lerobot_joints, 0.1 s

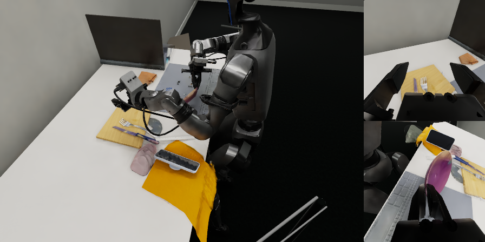R joints -34 -48 35 -15 15 1 73, 171 -25 99, -30 74 -60, 86 48 16, 3. L joints -26 29 23 -25 -19 63 -23, 361 199 165, 91 -28 -31, -28 -96 6, 82. Camera -84 724 670, 28 -66 -69, -92 -39 0
{"right_j1.pos": -34.0, "right_j2.pos": -47.9, "right_j3.pos": 35.0, "right_j4.pos": -15.4, "right_j5.pos": 15.1, "right_j6.pos": 1.3, "right_j7.pos": 72.8, "right_grip.pos": 4, "left_j1.pos": -25.7, "left_j2.pos": 29.2, "left_j3.pos": 23.4, "left_j4.pos": -25.1, "left_j5.pos": -18.9, "left_j6.pos": 62.7, "left_j7.pos": -23.3, "left_grip.pos": 100}

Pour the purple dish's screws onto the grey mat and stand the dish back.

{"right_j1.pos": -37.5, "right_j2.pos": -44.7, "right_j3.pos": 39.1, "right_j4.pos": -16.8, "right_j5.pos": 6.6, "right_j6.pos": -3.0, "right_j7.pos": 71.9, "right_grip.pos": 0, "left_j1.pos": -25.7, "left_j2.pos": 29.2, "left_j3.pos": 23.4, "left_j4.pos": -25.1, "left_j5.pos": -18.9, "left_j6.pos": 62.7, "left_j7.pos": -23.3, "left_grip.pos": 100}
